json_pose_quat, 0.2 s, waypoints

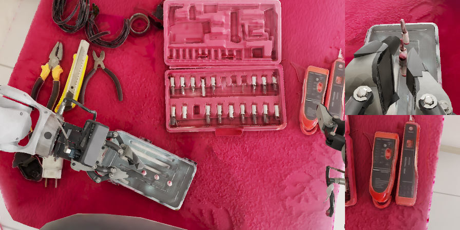R 450 -230 163, 80 15 -59, 18 -98 0, 121. L 258 89 82, -6 -98 -17, -99 7 -8, 5. Camera 197 8 956, 19 6 -98, 29 -96 0
{"right": {"position": [0.450, -0.230, 0.163], "rotation": [0.041, -0.887, -0.080, -0.453], "gripper": 0.121}, "left": {"position": [0.258, 0.089, 0.082], "rotation": [0.449, 0.502, -0.577, 0.461], "gripper": 0.005}}

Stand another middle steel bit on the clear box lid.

{"left": {"position": [0.259, 0.089, 0.080], "rotation": [0.449, 0.501, -0.577, 0.462], "gripper": 0.000}}
